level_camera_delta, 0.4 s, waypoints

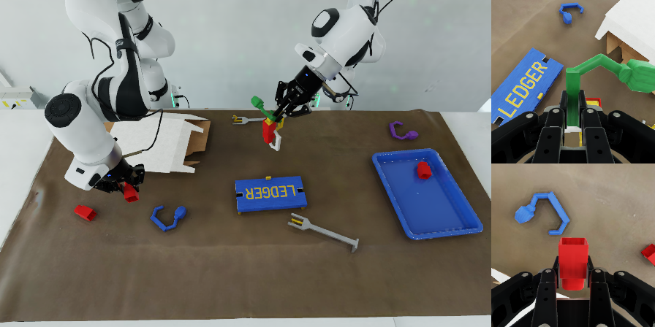R -315 732 422, 7 100 6, -95 8 -31, 32. L 108 620 611, -60 74 -31, -57 -12 81, 14. Camera 876, 2 82 58, 100 -2 0

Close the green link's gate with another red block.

R595392609510493473468 L500500500500500500487
